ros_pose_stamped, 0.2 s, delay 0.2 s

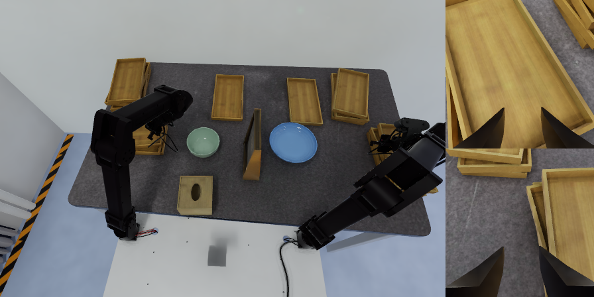R 316 -588 137, 65 -9 -76, -13 -99 0, 31. L 385 278 104, 18 68 -71, 96 -26 -1, 31. Camera -135 -31 834, 50 3 -86, 4 -100 -1
right_pose: {position: {x: 0.3164, y: -0.5880, z: 0.1367}, orientation: {x: 0.935, y: -0.062, z: 0.347, w: 0.025}}
right_gripper: {position: 0.0308}
left_pose: {position: {x: 0.3849, y: 0.2784, z: 0.1038}, orientation: {x: -0.735, y: -0.560, z: -0.301, w: 0.233}}
left_gripper: {position: 0.0310}

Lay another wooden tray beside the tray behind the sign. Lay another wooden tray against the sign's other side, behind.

right_pose: {position: {x: 0.2872, y: -0.6220, z: 0.1287}, orientation: {x: 0.936, y: -0.055, z: 0.349, w: 0.015}}
right_gripper: {position: 0.0321}
left_pose: {position: {x: 0.3188, y: 0.3464, z: 0.1076}, orientation: {x: -0.624, y: -0.695, z: -0.235, w: 0.269}}
left_gripper: {position: 0.0317}
